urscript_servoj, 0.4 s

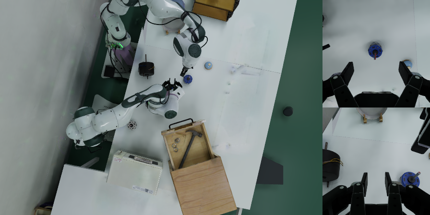R joints 4 13 28 -104 46 126 -93, 513 76 241, -11 71 -70, 99 17 2, 33. L joints 39 37 -84 -89 36 93 151, 582 175 261, -1 -1 -100, 23 97 -1, 87. Camera 503 -193 1554, -1 5 -100, 97 25 0
servoj([0.0635, 0.2299, 0.4895, -1.8111, 0.7956, 2.1953, -1.6151]) # right
rq_move(160) # right
servoj([0.6805, 0.6526, -1.4683, -1.5579, 0.6258, 1.6223, 2.6354]) # left
rq_move(2) # left

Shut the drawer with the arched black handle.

servoj([0.0807, 0.1794, 0.4333, -1.6589, 0.1600, 1.7923, -1.5915]) # right
rq_move(246) # right
servoj([0.6739, 0.6958, -1.5061, -1.5396, 0.6762, 1.5880, 2.6030]) # left
rq_move(1) # left
